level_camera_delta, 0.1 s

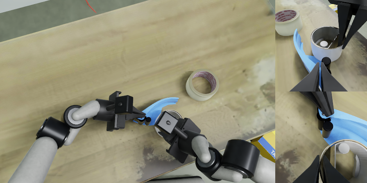R 96 676 105, -54 77 35, 53 -1 85, 6. L 34 662 152, 92 40 -2, -4 4 -100, 2. Camera 726, 3 95 32, 100 -4 0

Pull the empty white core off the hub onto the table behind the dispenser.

R494498501499514501494 L496511494498499503501
